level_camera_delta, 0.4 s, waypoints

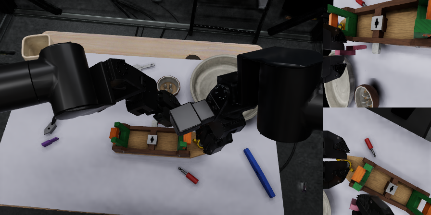R 109 639 188, -14 98 -14, -39 7 92, 5. L 38 648 272, 62 79 -1, -1 2 100, 11. Camera 759, 0 91 41, 100 0 0

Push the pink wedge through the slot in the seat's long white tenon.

R500500500500500500499 L500506498500500500489
